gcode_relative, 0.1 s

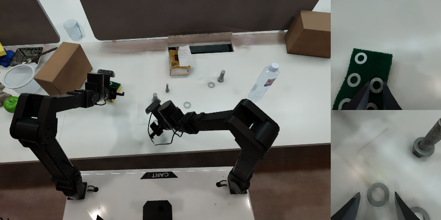R 275 -3 27, 45 47 -76, 72 -69 0, 49. L 446 212 42, 67 -14 -73, -21 -98 0, 19. Camera -130 -44 832, 50 0 -87, -3 -100 -2

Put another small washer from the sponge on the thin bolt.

T1 G91 G1 X0.4 Y-0.1 Z0.0 A0.0 B0.2 C-0.1 S49.4
T2 G91 G1 X0.2 Y-12.0 Z4.0 A0.3 B1.1 C-1.7 S0.0
